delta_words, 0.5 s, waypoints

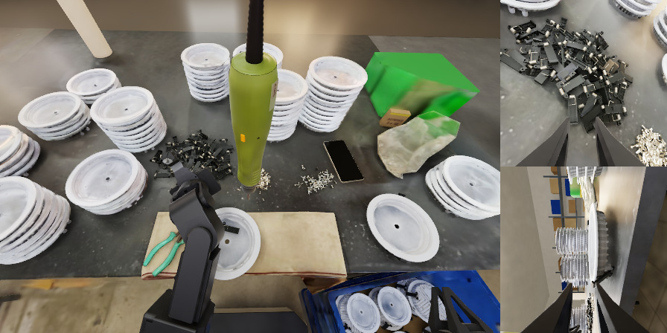R 428 476 -20, 2 1 100, 0 100 -1, 23. L -130 453 250, -16 63 76, 84 -31 44, 26. Camera 534, 2 85 53, 100 -2 0

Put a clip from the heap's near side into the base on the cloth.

R right 0 tipaway 0 open 1 L down 43 away 14 tipnear 7 ccw 3 tipright 1 open 1
